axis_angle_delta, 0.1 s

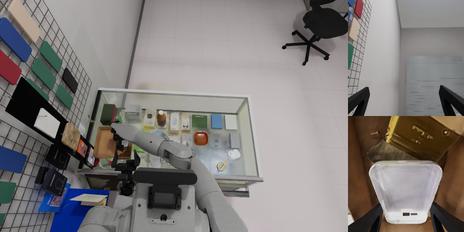R 507 325 36, 4 0 -100, -7 100 0, 60. L 319 216 383, 73 4 69, 5 -100 0, 89. Camera 57 -16 1336, 44 0 -90, 5 -100 2

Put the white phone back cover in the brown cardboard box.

right position: -0.3 0.2 0.0; rotation: 0.40 0.51 0.76 0.4; gripper: 5.4
left position: 0.0 0.0 0.0; rotation: 0.52 0.18 0.84 0.1
